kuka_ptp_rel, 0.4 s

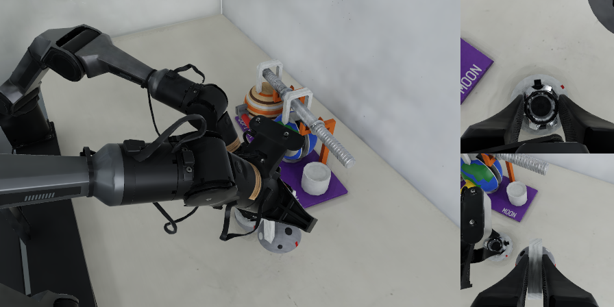R joints -4 76 -52 25 37 -40, 348 -268 212, 60 19 -78, 35 -94 4, 14. L joints -51 140 -119 -7 48 14, 366 -161 65, 21 -40 -89, -86 -51 2, 39. Camera 126 -558 669, 31 64 -71, 89 -45 -1

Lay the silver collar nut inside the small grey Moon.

R: GRIP(0.0)
L: PTP_REL {A1 0.00, A2 0.24, A3 0.22, A4 -0.05, A5 -0.48, A6 0.09}
L: GRIP(0.0)
